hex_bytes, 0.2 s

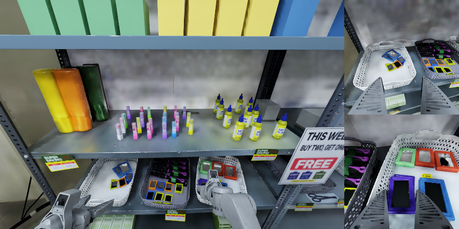R 194 719 511, 6 75 66, 100 0 -10, 74. L -305 593 363, 14 60 79, 99 0 -17, 99. Base. Camera 749, 0 45 89, 100 0 0

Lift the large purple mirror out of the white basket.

7EF8038158008008005E48008008008008008002A3800800800
